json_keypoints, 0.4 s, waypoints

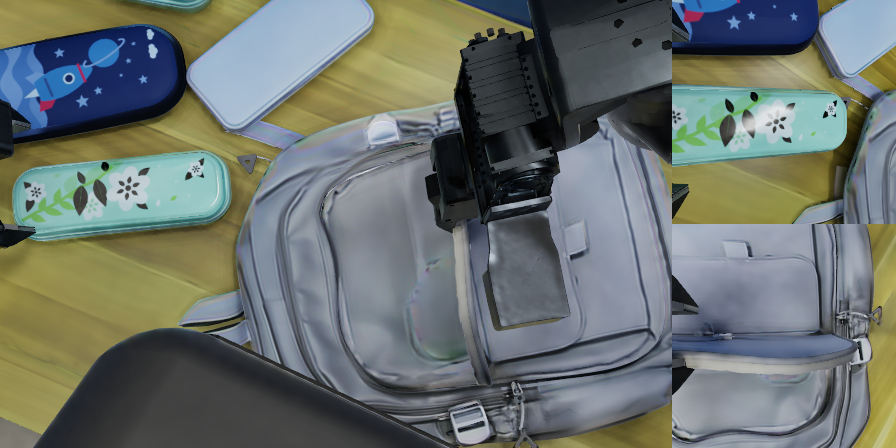R 328 -38 170, -8 -10 -99, -56 83 -4, 32. L 187 363 75, 25 -41 -88, -86 -52 0, 97. Camera 156 14 914, 15 7 -99, 43 -90 0
{"right": {"points": [338.2, -26.2, 289.3, 343.0, -60.0, 171.4, 314.0, -16.8, 169.3]}, "left": {"points": [157.0, 412.2, 180.8, 136.4, 333.0, 75.2, 236.7, 393.5, 75.3]}}

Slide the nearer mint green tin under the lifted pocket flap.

{"right": {"points": [385.9, -63.7, 283.5, 364.3, -78.4, 164.3, 340.3, -42.1, 172.4]}, "left": {"points": [157.7, 412.2, 181.0, 137.4, 333.2, 75.5, 237.0, 393.3, 75.5]}}
